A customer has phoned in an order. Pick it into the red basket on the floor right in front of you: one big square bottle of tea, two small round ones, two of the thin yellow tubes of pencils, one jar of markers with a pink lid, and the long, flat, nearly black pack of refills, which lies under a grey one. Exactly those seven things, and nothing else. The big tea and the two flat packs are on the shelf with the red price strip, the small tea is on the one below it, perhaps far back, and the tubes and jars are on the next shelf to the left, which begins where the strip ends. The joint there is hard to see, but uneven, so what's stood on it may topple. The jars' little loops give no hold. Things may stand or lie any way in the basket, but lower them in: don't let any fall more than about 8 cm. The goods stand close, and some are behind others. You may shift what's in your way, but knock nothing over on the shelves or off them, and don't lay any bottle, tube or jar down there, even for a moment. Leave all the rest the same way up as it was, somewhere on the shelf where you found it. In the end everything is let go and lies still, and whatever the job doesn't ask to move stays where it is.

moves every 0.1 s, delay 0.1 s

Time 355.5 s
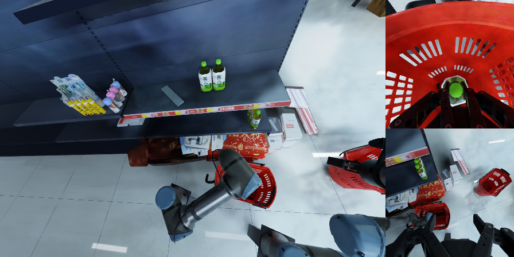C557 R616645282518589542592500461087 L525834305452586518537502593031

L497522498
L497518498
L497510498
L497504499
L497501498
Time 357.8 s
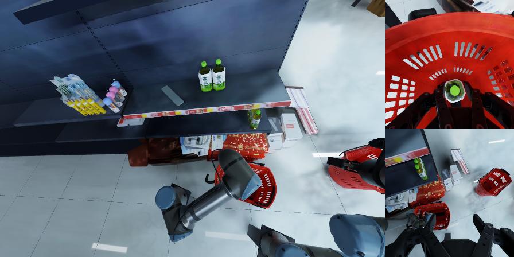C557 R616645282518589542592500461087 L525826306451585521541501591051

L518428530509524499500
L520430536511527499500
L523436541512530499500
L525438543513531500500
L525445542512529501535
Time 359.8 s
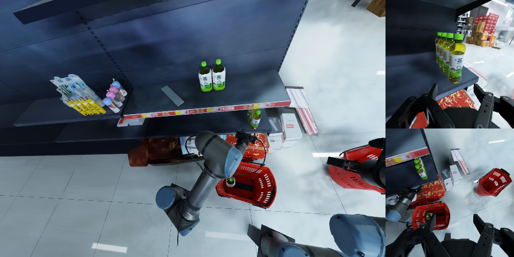C557 R616645282518589542592500461087 L568735378552536578584493447086

L531502539504507500500
L525506533503504500500
L514506517
L505503508
hold
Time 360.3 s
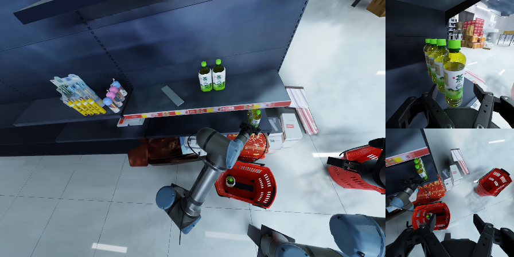C557 R616645282518589542592500461087 L579735393559532574579497439086

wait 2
L506502508
L512504516499501500500
L516506521
L515507520
L512506515
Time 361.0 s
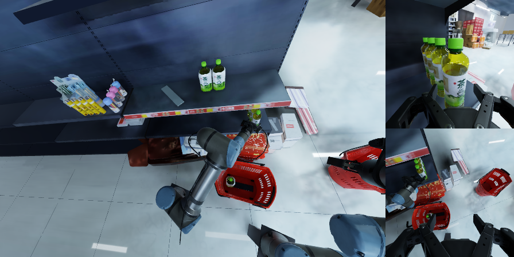C557 R616645282518589542592500461087 L583736398560532573578496438086

L509506512
L507504509
L506504508
L504502505500500500460
L501502502500500500460
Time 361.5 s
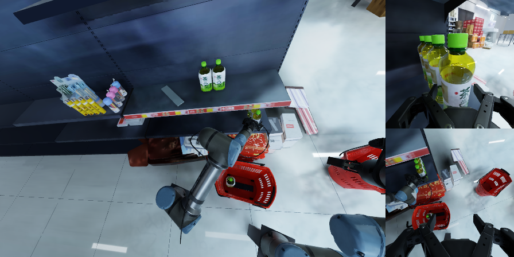C557 R616645282518589542592500461087 L587738403560532573578496438086

L500501500500500500460
L500501500500500500472
L500501500500500500482
L500501500500500500482
L499497499500500500483
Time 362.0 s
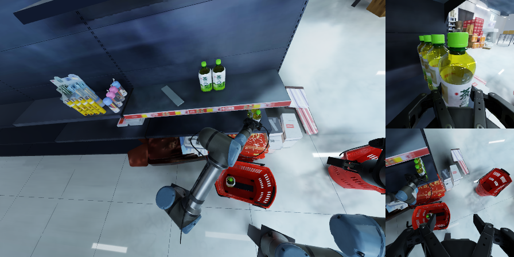C557 R616645282518589542592500461087 L587738403560532573578496438059

L498492498
L495487494
L494481492
L496484495
L499489498
L501495501
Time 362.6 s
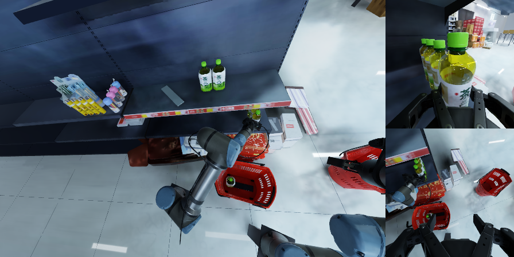C557 R616645282518589542592500461087 L585735401560533573578496438059

L500495500
L500495500
L500495500
L501495501
L501497501
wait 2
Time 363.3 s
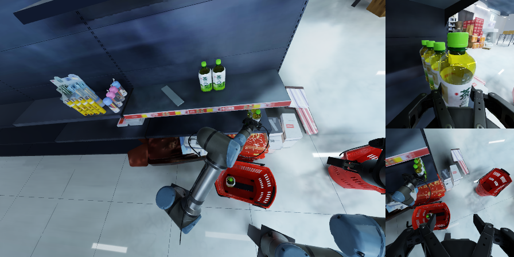C557 R616645282518589542592500461087 L585733401560532573578496438059

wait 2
L499497487499501503490
L497495474497503505490
L495497453495506510490
L494501443493509512490
L493515431492511515490
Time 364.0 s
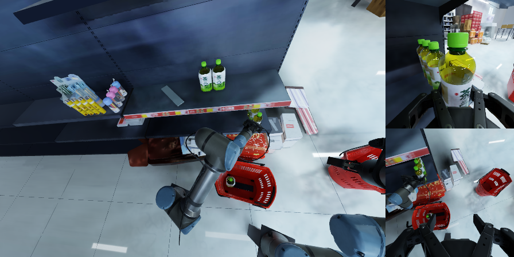C557 R616645282518589542592500461087 L584732390560540569575500434059

L491526429491513516490
L490540430490513517490
L490543434490513517490
L490549437490513517490
L489551437491514517490
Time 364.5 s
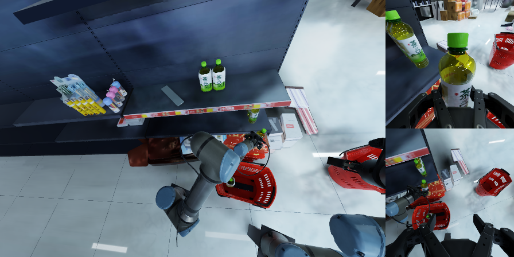C557 R616645282518589542592500461087 L580747359559565549560506420059

L488554439491514517490
L488555440491513516490
L487558441490513516490
L486559441490513516490
L486561443491514516490
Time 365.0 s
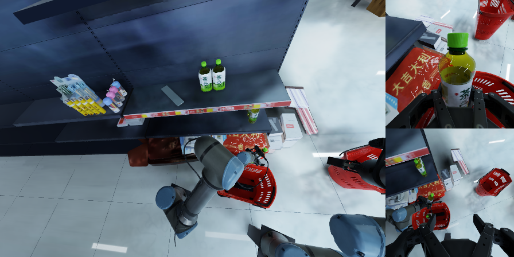C557 R616645282518589542592500461087 L575770332548584526540506409059

L486563446491514516490
L487566449491515515490
L487567452491514514490
L488569455492515514490
L488571458492514514490
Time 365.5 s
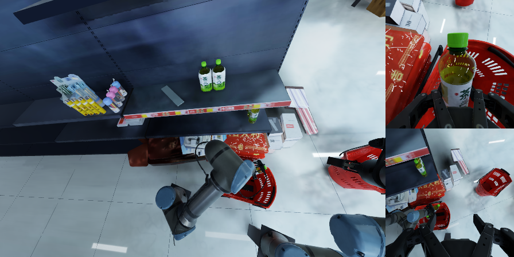C557 R616645282518589542592500461087 L570799309530595505518499402059

L488573462492515513490
L487575464492514513490
L488576469493514512490
L489577471493513512490
L489579477494512511490
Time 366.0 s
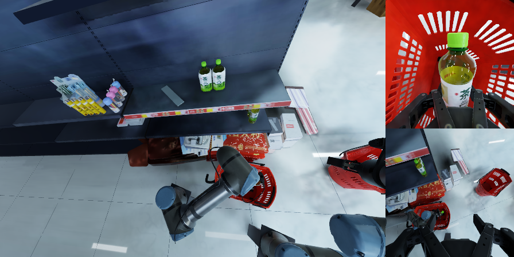C557 R616645282518589542592500461087 L566831293510599489496489401059

L490579480495511510490
L490575486497509508490
L490569490498508507490
L490560494499505505490
L490556496499504504490
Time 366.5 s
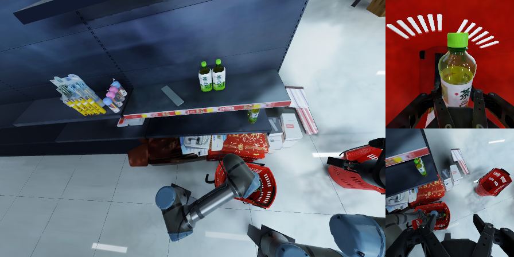C557 R616645282518589542592500461087 L564864287495598483483482403059

L492545497
L494536497
L496525498
L496521498
L496512498
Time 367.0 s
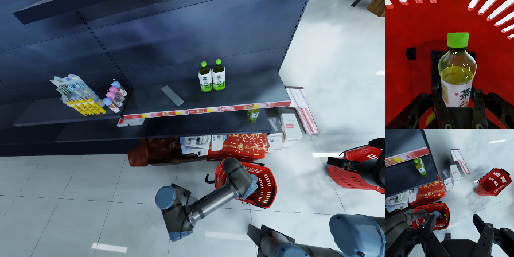C557 R616645282518589542592500461087 L562881286493598482481481404059

L495506497
L496503498
L497502498
L497502498
L495502498
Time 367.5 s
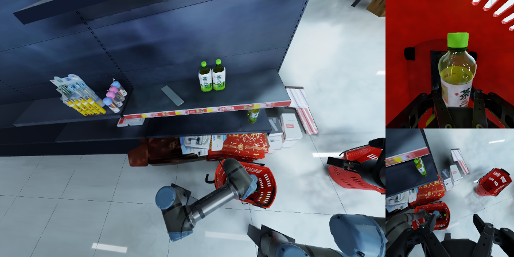C557 R616645282518589542592500461087 L562882286493598482481481404059

L497502499
L499502499
hold
hold
hold
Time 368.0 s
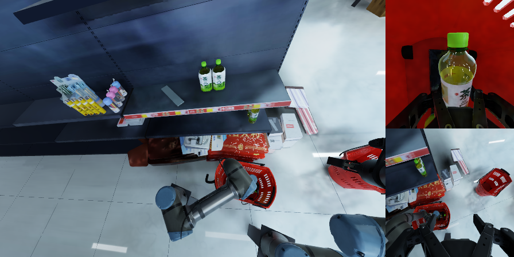C557 R616645282518589542592500461087 L561883286492598482481481404059

hold
L500500500500500500525
L500500500500500500525
L500500500500500500525
L500500500500500500517
L499486500500500500505
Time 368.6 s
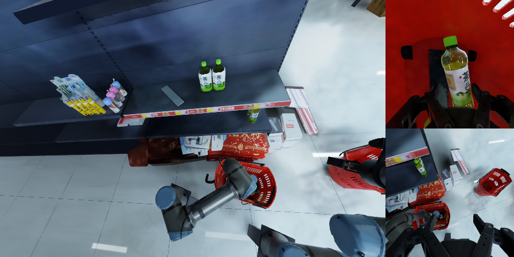C557 R616645282518589542592500461087 L561883286492598482481481404081

L499472500
L502448505501499499500
L504436509502498497500
L504425514503495494500
L503423517504493492500
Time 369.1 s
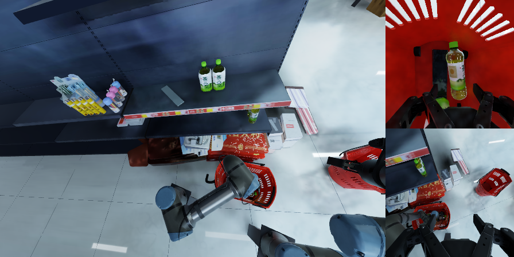C557 R616645282518589542592500461087 L561865287494598483482482403084

L502421520506491490500
L502421521508490488500
L501421523509489486500
L500422524510488485500
L501424530510487484500
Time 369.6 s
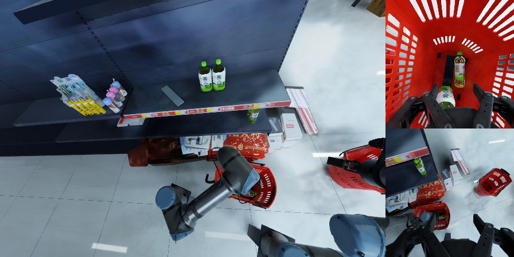C557 R616645282518589542592500461087 L561830295513599494495495400084

L501425533510486483500
L502429541509486483500
L503432545509486483500
L504437553508486483500
L504439556508487483500
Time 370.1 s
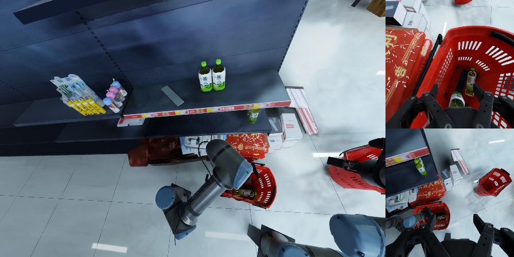C557 R616645282518589542592500461087 L561798312537592515517509402084

L505442560507487483500
L505444560507487483500
L505446561506487483500
L504446562507487483500
L504446563507488483500
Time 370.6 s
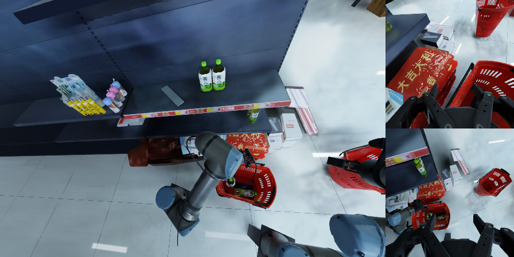C557 R616645282518589542592500461087 L563773339554577534540512409084

L504447563507488483500
L505448564506488483500
L505448565506488482500
L507450566506489483500
L507451567506489483500
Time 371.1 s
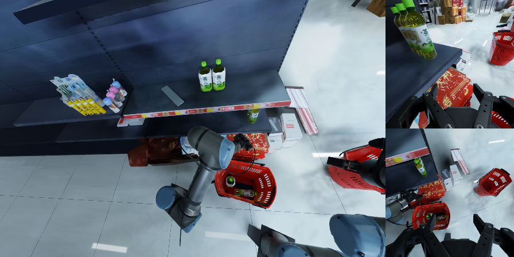C557 R616645282518589542592500461087 L564750368564556553559507420084

L512458568505489484500
L515464569505490485500
L522477564504492489500
L526488559503494491500
L526500545501497495500
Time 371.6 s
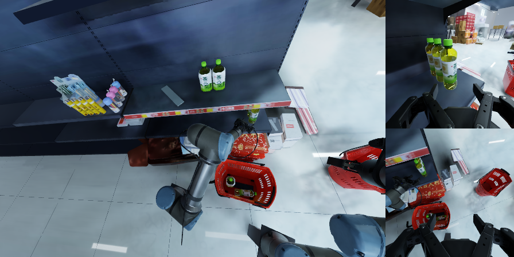C557 R616645282518589542592500461087 L571733399566536566572498430084

L525505535500498497500
L514505517
L506503507
hold
hold
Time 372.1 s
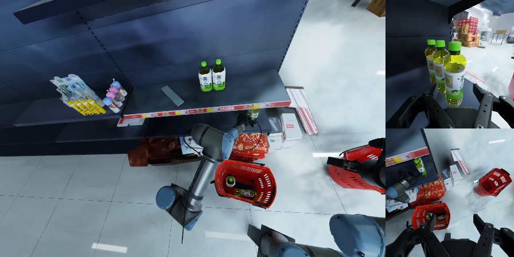C557 R616645282518589542592500461087 L579734410565533568573496432084

hold
L505503506501497500500
L511506512502494499500
L517509517501494499500
L517510518500496500500
L514508515
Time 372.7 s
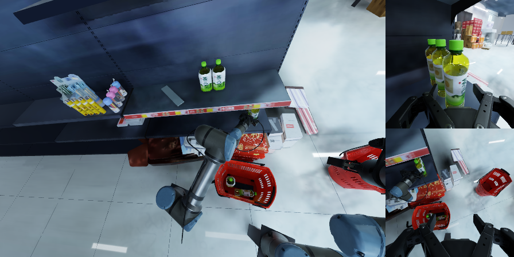C557 R616645282518589542592500461087 L583736414561532572577496436084

L511506512
L508505508
L507504508
L504503504500500500460
L502501502500500500460
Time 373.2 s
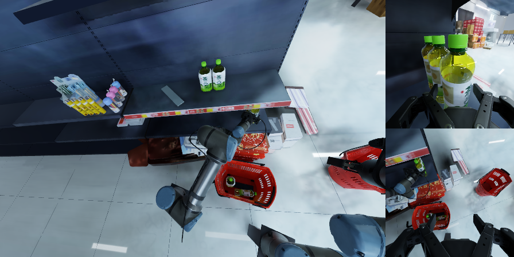C557 R616645282518589542592500461087 L587738419560532573578497437084

L500501500500500500460
L500501500500500500474
L500501500500500500485
L500500500500500500485
L499496499500500500485
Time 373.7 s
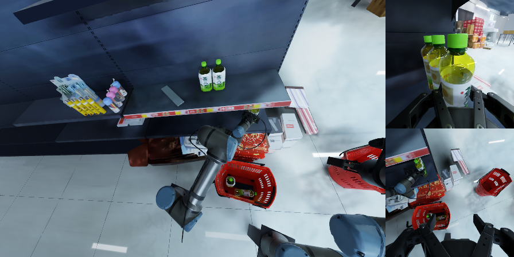C557 R616645282518589542592500461087 L587739420560532573578497437057

L498492497
L495487494
L494481493
L496484495
L498489498
L500494500
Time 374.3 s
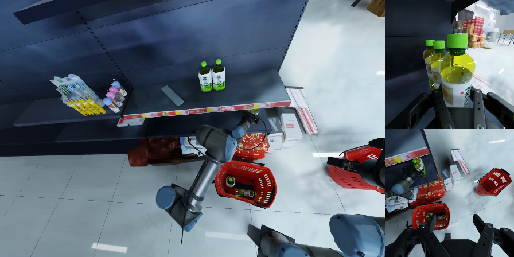C557 R616645282518589542592500461087 L585735417560533573578497437057

L500495500
L500494501
L500494501
L500495501
L500497501
hold
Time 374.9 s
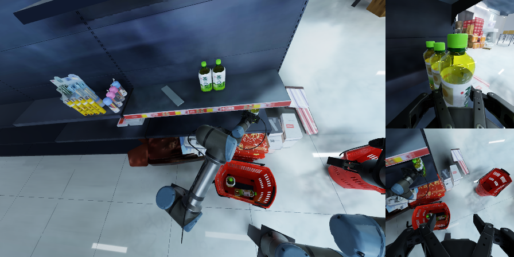C557 R616645282518589542592500461087 L585734417560532573578497437057

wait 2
L499496487500501501490
L498493475500502503490
L497489453499504506490
L496488441498506508490
L494495428497508511490
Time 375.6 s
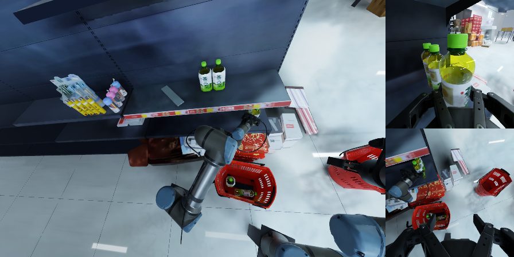C557 R616645282518589542592500461087 L584731406561535571576500435057

L492503424496510513490
L492519424495511515490
L491527427494511516490
L491539431494511516490
L490543433493511516490
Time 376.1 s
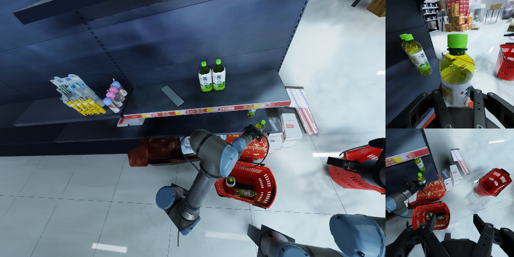C557 R616645282518589542592500461087 L581736373562554558563509423057

L489549436493512516490
L489549437493512516490
L488552438494512516490
L488553439494511516490
L487557440493512516490
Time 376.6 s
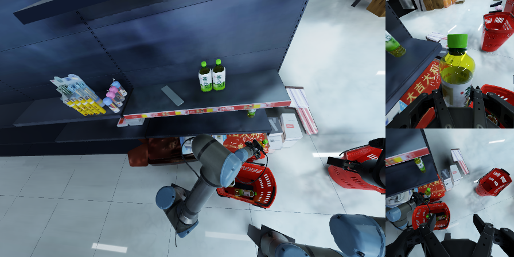C557 R616645282518589542592500461087 L577757344555573540545514412057

L487558441493512516490
L487560443493513516490
L487561445494512516490
L487565450494513516490
L488568453494514515490
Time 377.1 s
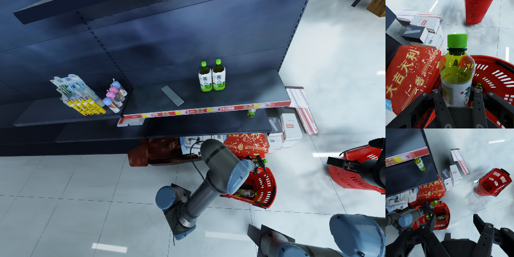C557 R616645282518589542592500461087 L572783319541588522524513404057

L488572460494515515490
L489573463494514514490
L490576470495514514490
L491577473495514513490
L492580479495514512490
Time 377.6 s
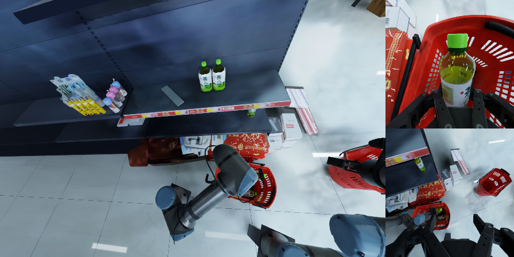C557 R616645282518589542592500461087 L568814303524597507499507400057

L493580483495513512490
L493581488496511511490
L493581491497509510490
L493576495497507508490
L493571497498506507490
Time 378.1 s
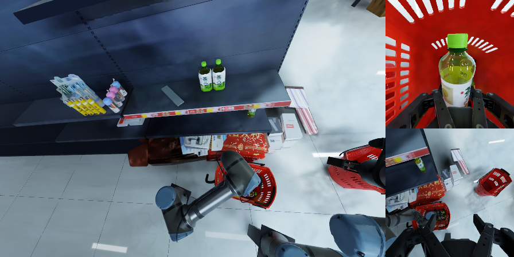C557 R616645282518589542592500461087 L567850297509600498481500402057

L493562499499504505490
L493558499500502504490
L494546498
L495537497
L495525497
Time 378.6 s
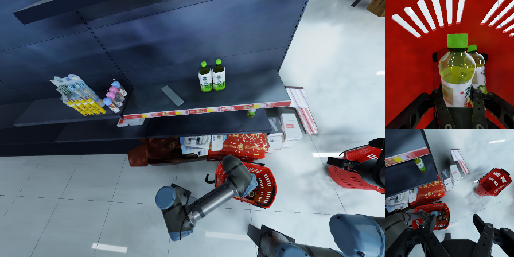C557 R616645282518589542592500461087 L566875298503600497476497403057

L495521497
L495513497
L495508498
L496503498
L496503498
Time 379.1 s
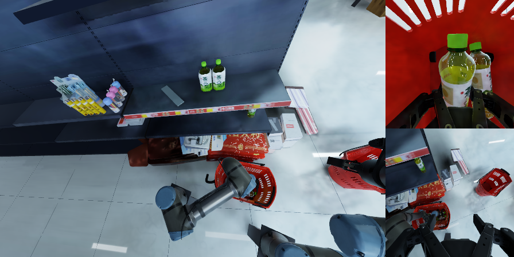C557 R616645282518589542592500461087 L566880298503600497476497403057

L496503498
L496503498
L497502498
L498502498
L498501499
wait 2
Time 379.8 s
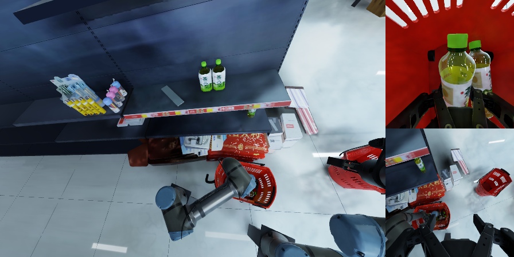C557 R616645282518589542592500461087 L565881297502600496476497403057

hold
hold
L501500500500500500527
L501500500500500500527
L501500500500500500527
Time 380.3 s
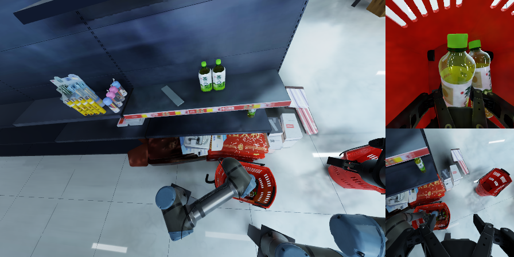C557 R616645282518589542592500461087 L565881297502600496476497403061

L499500500500500500518
L499486499500500500506
L499472500
L496450499500499500500
L492438499500497501500
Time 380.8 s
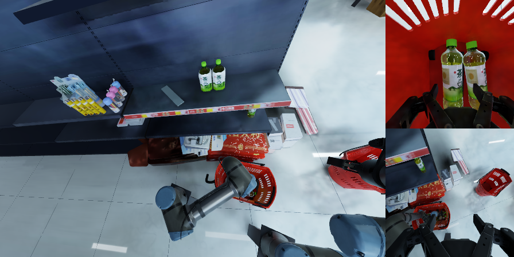C557 R616645282518589542592500461087 L564875297502600496476497403084

L481429500502494502500
L475428504503491502500
L465430509504489502500
L462432514505487502500
L457436518506486502500
